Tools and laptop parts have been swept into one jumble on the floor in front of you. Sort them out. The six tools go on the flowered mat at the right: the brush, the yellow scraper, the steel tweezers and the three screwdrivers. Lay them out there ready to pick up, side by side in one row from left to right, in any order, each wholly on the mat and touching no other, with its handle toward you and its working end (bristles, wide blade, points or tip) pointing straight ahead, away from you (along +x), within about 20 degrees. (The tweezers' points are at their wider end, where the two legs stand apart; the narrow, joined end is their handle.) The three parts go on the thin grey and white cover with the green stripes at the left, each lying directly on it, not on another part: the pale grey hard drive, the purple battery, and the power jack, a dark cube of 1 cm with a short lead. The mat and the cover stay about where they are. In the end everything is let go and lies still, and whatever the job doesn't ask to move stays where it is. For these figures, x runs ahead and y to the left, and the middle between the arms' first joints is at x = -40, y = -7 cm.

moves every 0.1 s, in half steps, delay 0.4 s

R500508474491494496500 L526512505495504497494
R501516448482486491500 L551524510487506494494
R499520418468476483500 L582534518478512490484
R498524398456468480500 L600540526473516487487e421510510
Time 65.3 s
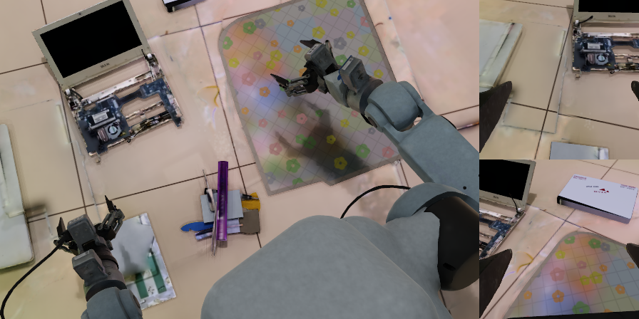C578 R521805367437554555566500575101e622743254 L414808286464558573589499545101e483756151

R496524387446464476500e543434613 L608540529468520486477e243478512
R496528382440464475500e549364701 L609544524463526490483e197460563
R503528391445468478500 L620560515451530491474e210450637
R523544400450474474500e483370685 L624570505442532493482e262452692
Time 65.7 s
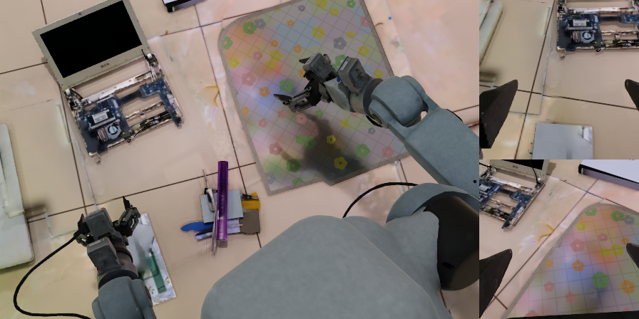C578 R522811350437572530554513583101e628735265 L428815288474571566592498540086e472756155

R519538421463484480500e470420622 L617572501440534496474e321452727
R518528444477490485500e471452577 L608570504440534501482e381454745
R513518477489496491500 L597562516447532503488e442460740
R507508497 L591552529456528505500e492464718
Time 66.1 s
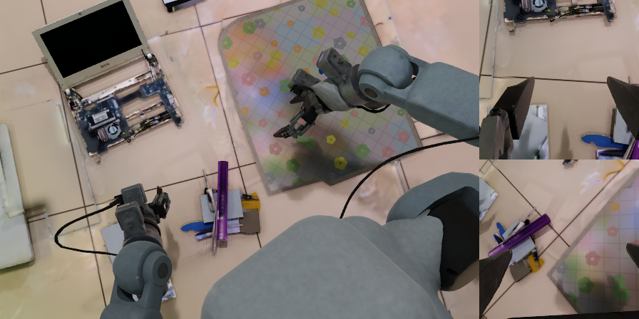C578 R520815326446582484539542582101e632716294 L451823295491585551596494527057e435752172

R504502505 L577556525465520506500
R504502501e496480514 L569558522472516506500
R504502501e495478518 L539562509481510504500e537474604
R506502506 L509558508489506505500e523480566
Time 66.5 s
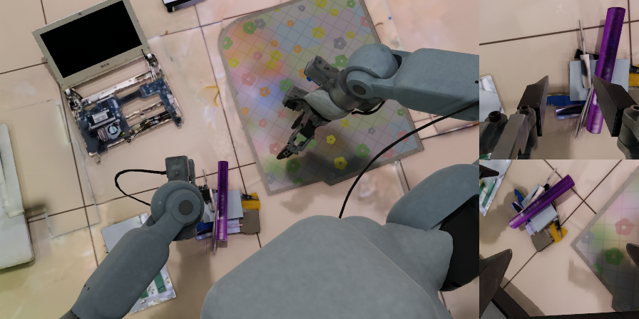C578 R522818319452583473538548579101e628707308 L476835296502599516600497507040e419746213

L487536501494502506500
L496512499
hold
hold
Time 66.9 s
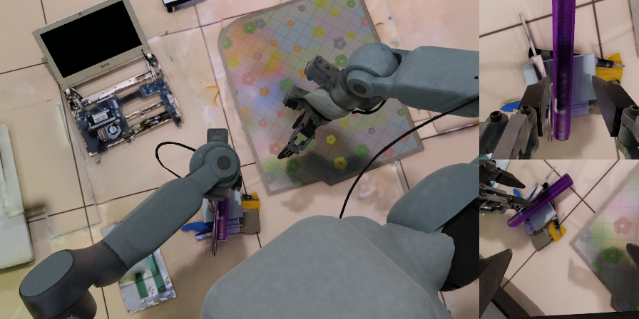C578 R522818319452584473538548579101e628706309 L487846299501600501600499499039e425742237

hold
hold
hold
hold
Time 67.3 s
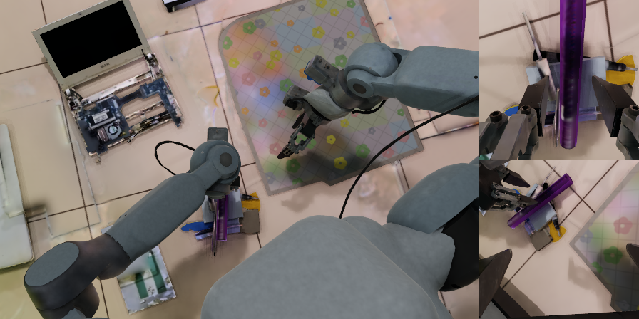C578 R522818319452583472538548579101e628705309 L487848299500600500600500499039e426741239

L502504501
L503510502497500501500
L502512504e502476533
L502514501e497468537
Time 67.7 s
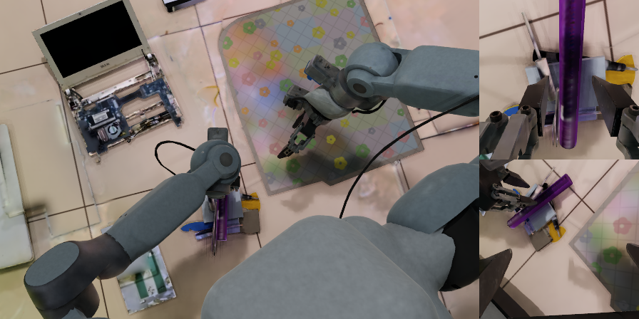C578 R522818319452584473538548579101e628705310 L487848299500600500600500499039e427741240

L489514502
L493514500
L498514499e502480523
L501514498e500474529
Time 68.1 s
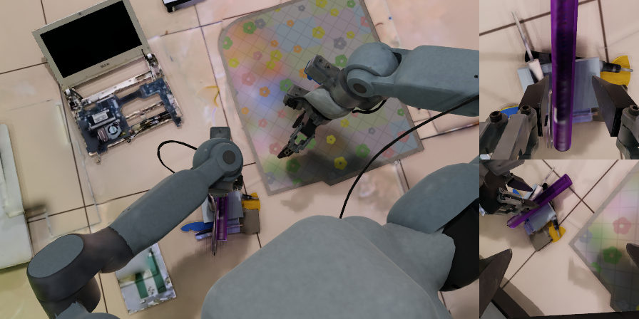C578 R522818319452584473538548579101e628705310 L488850300501600499600499499039e427739243

L492512502
L494514501
L499514502
L501514498e505486518
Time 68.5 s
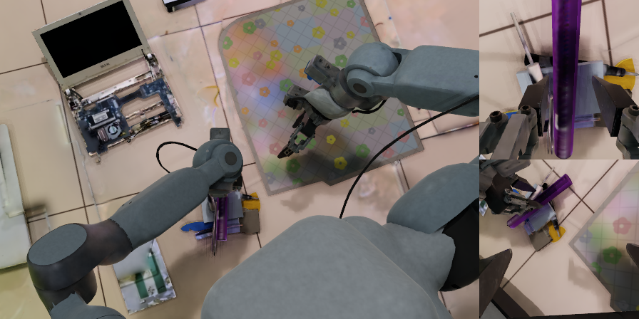C578 R522818319452584473538548579101e628705310 L488853300500600499600499499039e427736247

L499514497e504484519
L492514502
L494514501
L500512500
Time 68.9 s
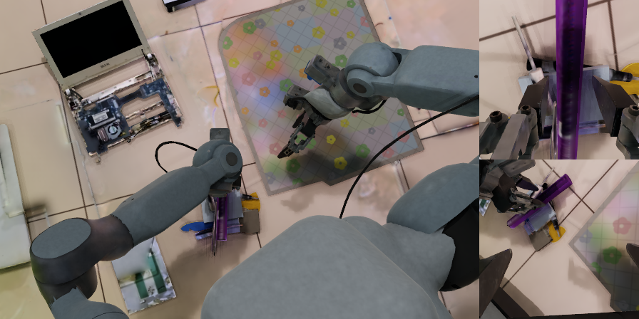C578 R522818319452584473538548579101e628705310 L488855299501600499600499499039e428735249

L501512498
L501508498498500499461e504492512
L498502499498500499461e501488513
L495498504502500501474
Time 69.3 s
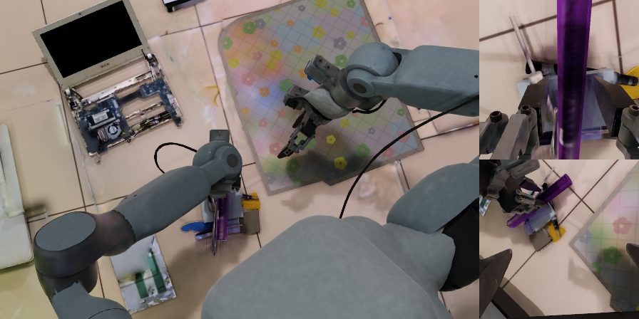C578 R522818319452584473538548579101e628705310 L487858300500600499600500499039e429733252

L499500502502500501476
L499500497500500500476
L498500499500500500476
hold
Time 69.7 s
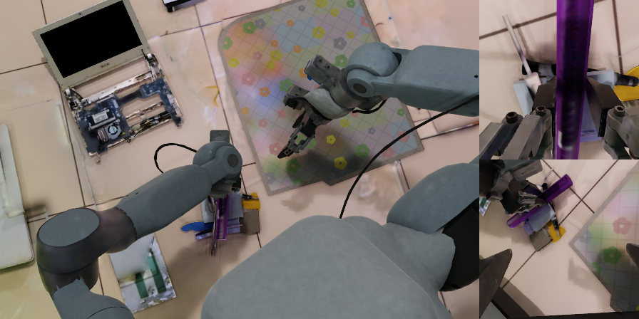C578 R522818319452584473538548579101e628705310 L487858300500600499600500499025e430732253

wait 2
L500480500
L500460500
L481440492500496500490
L461432479501494498490
L426450456503490499490
L410470440501488498490
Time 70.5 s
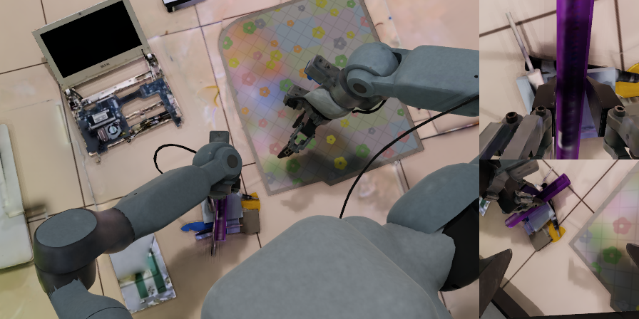C578 R522818319452584473538548579101e628705310 L487855299500600498600500499025e426730251

L399488428500486500490
L399496431503482499490
L402502428501482498490
L399504428500482500490e448462420
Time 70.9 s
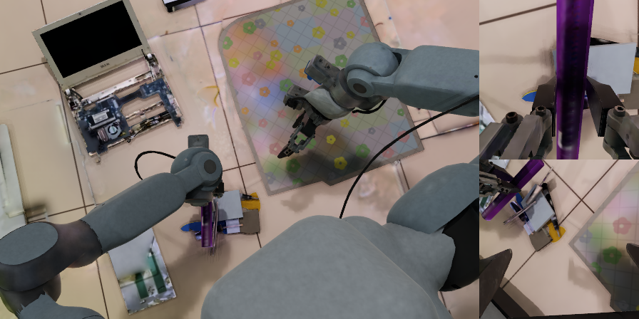C578 R522818319452584473538548579101e628705310 L472846290500600499600500506025e413723242

L398504433500480500490e455462420
L395504430500482500490
L397514431500482500490
L398524433500482500490
